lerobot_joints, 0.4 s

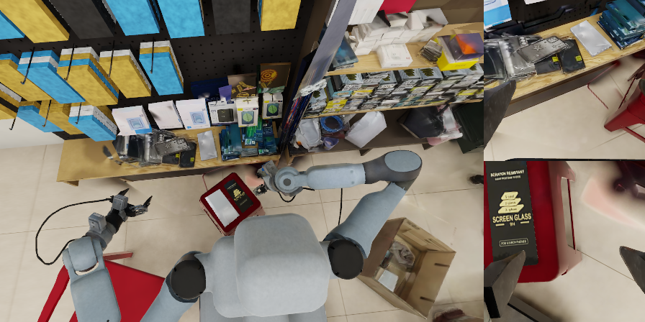R joints -149 -43 98 131 141 -26 55, 319 -51 354, 17 24 -96, 50 -86 -13, 85. L joints 136 -51 -111 -122 -51 32 51, 305 458 522, 75 -30 -59, -39 -92 -3, 101. Camera 52 55 1445, 35 -2 -94, -10 -100 -1
{"right_j1.pos": -148.5, "right_j2.pos": -43.0, "right_j3.pos": 98.1, "right_j4.pos": 130.8, "right_j5.pos": 141.1, "right_j6.pos": -26.2, "right_j7.pos": 55.1, "right_grip.pos": 84, "left_j1.pos": 135.5, "left_j2.pos": -50.7, "left_j3.pos": -111.4, "left_j4.pos": -121.5, "left_j5.pos": -51.2, "left_j6.pos": 32.3, "left_j7.pos": 50.7, "left_grip.pos": 100}

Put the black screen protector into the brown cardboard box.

{"right_j1.pos": -147.9, "right_j2.pos": -69.8, "right_j3.pos": 99.1, "right_j4.pos": 115.1, "right_j5.pos": 159.8, "right_j6.pos": -23.6, "right_j7.pos": 63.8, "right_grip.pos": 82, "left_j1.pos": 135.5, "left_j2.pos": -50.7, "left_j3.pos": -111.4, "left_j4.pos": -121.5, "left_j5.pos": -51.2, "left_j6.pos": 32.3, "left_j7.pos": 50.7, "left_grip.pos": 100}
